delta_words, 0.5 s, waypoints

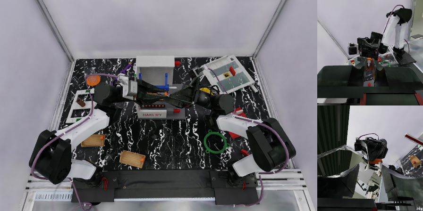R 34 612 407, -91 -38 15, -31 88 37, 65. L 8 602 414, 97 -23 -8, 0 31 -95, 16. Camera 959, -1 86 52, 100 1 0

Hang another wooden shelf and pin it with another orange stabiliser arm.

R left 8 down 13 away 14 tipnear 7 cw 1 tipright 3 open 1 L down 4 near 1 tipnear 1 cw 1 tipleft 1 close 16
